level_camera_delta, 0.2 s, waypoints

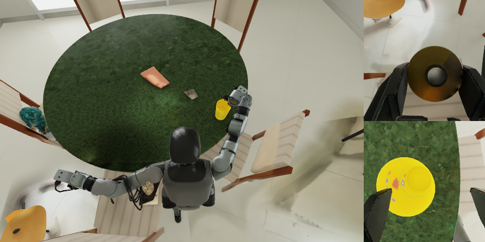R 270 851 570, 15 92 37, 75 14 -65, 81. L -577 933 164, -61 79 11, 22 3 98, 47. Camera 1029, -2 88 48, 100 2 0

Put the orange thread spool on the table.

R500500500500500500501 L517465580500523494456
